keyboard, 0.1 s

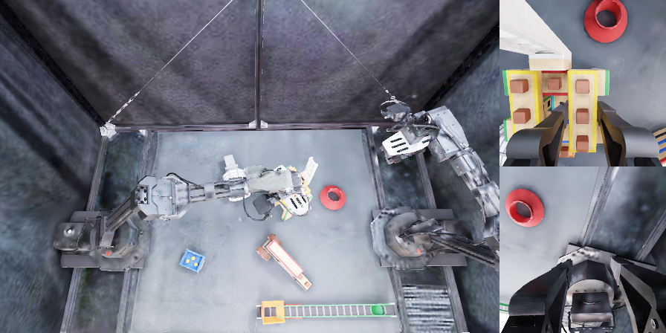R 413 822 382, 0 100 0, 94 0 35, 39. L 126 918 300, 20 97 13, 50 1 -86, 31. Camera 1056, -2 92 40, 100 2 0

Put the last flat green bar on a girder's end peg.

R> x1 L> d1 x31
